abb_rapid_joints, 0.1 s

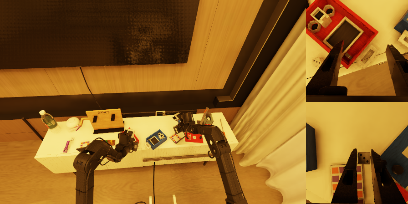R joints 15 122 -103 2 5 -15, 569 -154 72, 60 33 -73, 48 -88 0, 15. L joints -25 103 -52 -37 12 8, 458 156 84, 71 -23 -66, -32 -95 -2, 55. Camera -51 62 965, 70 -5 -71, -6 -100 1
T_ROB_R: MoveAbsJ [15.4,121.9,-103.0,2.0,4.8,-14.6], vmax, fine, tool0;
T_ROB_R: g_MoveTo 15.1;
T_ROB_L: MoveAbsJ [-25.4,103.4,-52.2,-36.7,11.5,7.9], vmax, fine, tool0;
T_ROB_L: g_MoveTo 55.3;

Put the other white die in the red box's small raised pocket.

T_ROB_R: g_MoveTo 0.0;
T_ROB_L: MoveAbsJ [-20.5,103.7,-38.2,-53.5,16.2,1.1], vmax, fine, tool0;
T_ROB_L: g_MoveTo 30.4;
